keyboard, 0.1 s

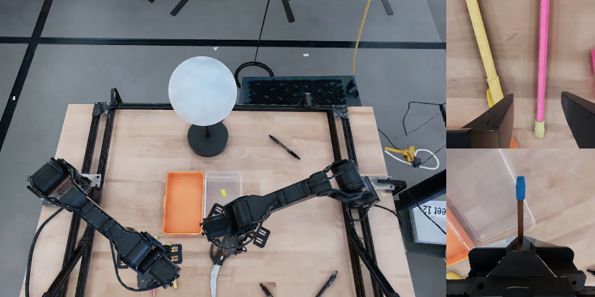R 53 976 182, -5 100 3, 89 6 -45, 6. L -193 995 98, 0 100 1, -100 0 -8, 37. Camera 1051, 1 91 42, 100 -1 0

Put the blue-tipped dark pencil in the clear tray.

R> a7 w26 q6 l1 x6 L> x1
